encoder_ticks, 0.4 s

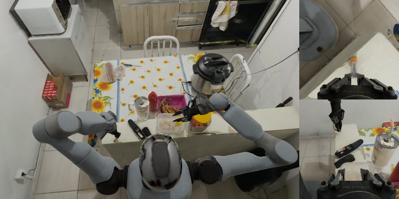R joints -137 -8 108 120 59 -31 -60, 339 -134 204, 6 74 -67, 100 -9 0, 35. L joints 91 65 -29 -132 57 -27 -4, 305 242 41, 4 -4 -100, 68 73 0, 14. Camera -128 30 1229, 51 -2 -86, -7 -100 -2
488,1951,3276,3418,2724,1698,1368,35,3088,2790,1718,546,2697,1741,2000,14

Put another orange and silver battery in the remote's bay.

488,1951,3276,3418,2724,1698,1368,35,3037,2809,1726,542,2631,1726,1979,0
